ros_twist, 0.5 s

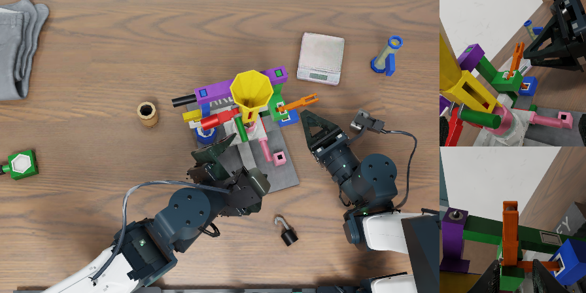R 344 -133 159, 86 50 -9, 8 -30 -95, 24. L 242 -8 221, 74 -63 -25, -65 -58 -48, 90. Camera 22 38 925, 33 0 -95, 0 -100 0

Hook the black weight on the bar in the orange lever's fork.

right_twist: {linear: {x: -0.023, y: -0.014, z: 0.003}, angular: {x: 0.00, y: 0.00, z: 0.00}}
right_gripper: {position: 0.024}
left_twist: {linear: {x: 0.000, y: 0.000, z: 0.000}, angular: {x: 0.00, y: 0.00, z: 0.00}}
left_gripper: {position: 0.091}
